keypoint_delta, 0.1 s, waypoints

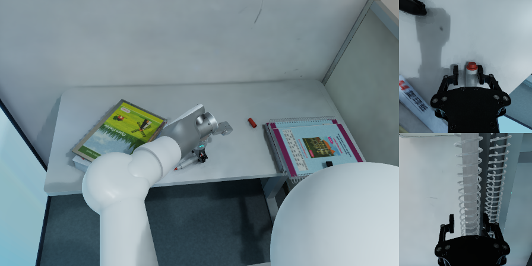R 526 857 519, -8 0 100, 0 100 0, 55. L 71 902 588, 4 97 26, 57 19 -80, 34. Camera 920, 7 79 61, 100 -9 0

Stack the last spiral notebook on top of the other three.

R500500501500498500500507499 L504500496509500497504500504
